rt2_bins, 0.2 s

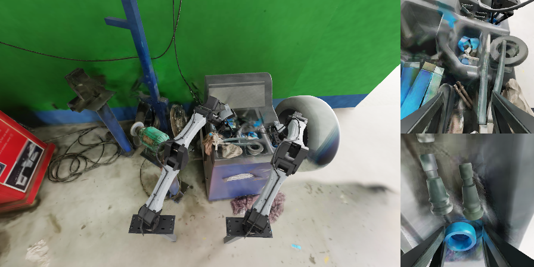R 450 -462 860, 15 3 -99, 10 -99 -1, 42. L 490 -152 969, 12 -77 -62, -96 -24 11, 55. Camera -120 -1 1676, 62 1 -79, 3 -100 0

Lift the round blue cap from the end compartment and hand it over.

0 126 128 128 128 122 129 148 128 128 128 128 128 128 112
